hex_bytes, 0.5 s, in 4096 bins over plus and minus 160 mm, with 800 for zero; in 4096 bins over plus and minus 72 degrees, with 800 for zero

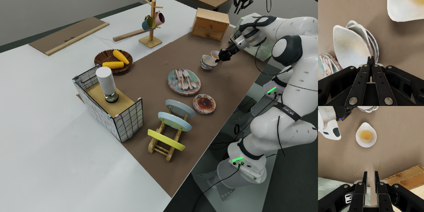R 608 375 1149, 0 100 0, -79 0 61, 17. L 530 648 932, -58 81 -6, 81 58 6, 2. Camera 723, 9 81 58, 99 -11 0

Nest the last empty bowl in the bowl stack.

800800800800800800D0480A7FE8047FF805803FFF
